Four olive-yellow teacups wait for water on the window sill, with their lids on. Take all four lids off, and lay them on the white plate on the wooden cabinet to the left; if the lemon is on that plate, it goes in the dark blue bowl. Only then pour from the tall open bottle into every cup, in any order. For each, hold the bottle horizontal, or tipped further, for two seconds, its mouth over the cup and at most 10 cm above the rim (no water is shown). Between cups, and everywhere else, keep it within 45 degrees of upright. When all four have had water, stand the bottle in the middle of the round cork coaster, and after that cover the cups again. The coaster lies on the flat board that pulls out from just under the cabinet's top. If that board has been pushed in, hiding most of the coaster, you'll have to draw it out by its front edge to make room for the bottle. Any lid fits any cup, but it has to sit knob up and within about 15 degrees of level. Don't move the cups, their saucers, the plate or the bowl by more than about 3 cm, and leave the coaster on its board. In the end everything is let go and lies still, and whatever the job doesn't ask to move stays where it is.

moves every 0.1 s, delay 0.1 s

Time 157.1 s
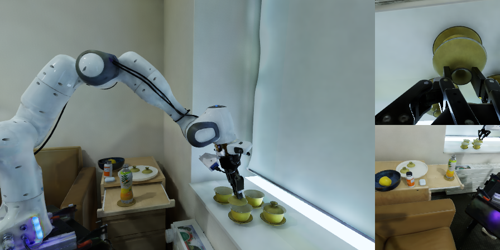C508 R553603452524597503483501599028e434486434

R509505506
R506504504
R504501502
hold
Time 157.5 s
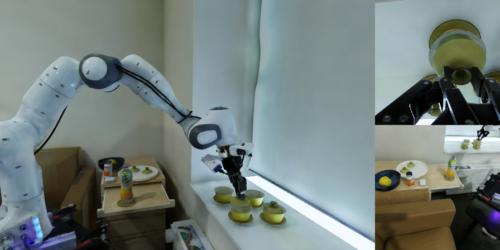C508 R555604453525597505482500598028e435488435

R499498500
R498498499
R498498499
R497498499
R497498499
R497498499
R497498499
R497498499
R498503499
R498507498
R499514498
R500520498
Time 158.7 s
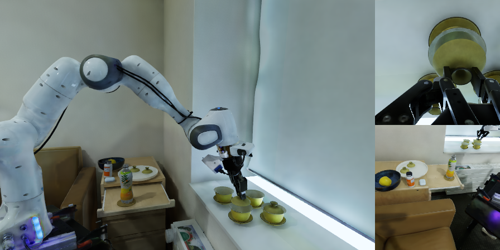C508 R556605454525597505482500598028e436489435

R501521498
R502521499
R502516499
R503511499
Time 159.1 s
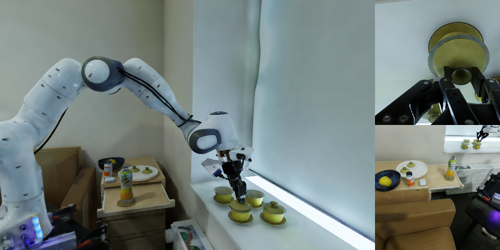C508 R555609453525597504482500598028e437490435

R503507500
R503505500
R503505500
R503505500
R503505500
R503504500
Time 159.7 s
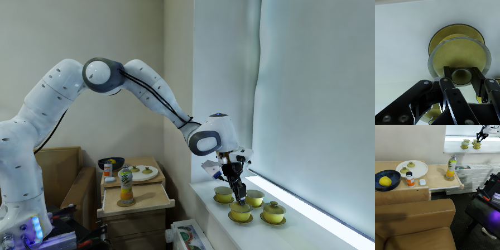C508 R555610453525597504482500598028e437491435

R503503500
R503501500
R503500500
hold
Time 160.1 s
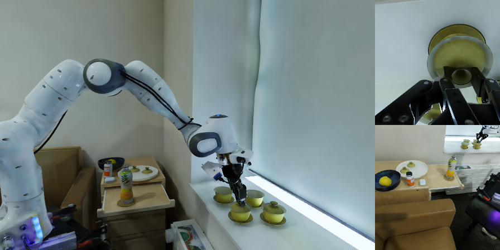C508 R555611453525597504482500598028e438492435

hold
hold
hold
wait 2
R498499500500500501540
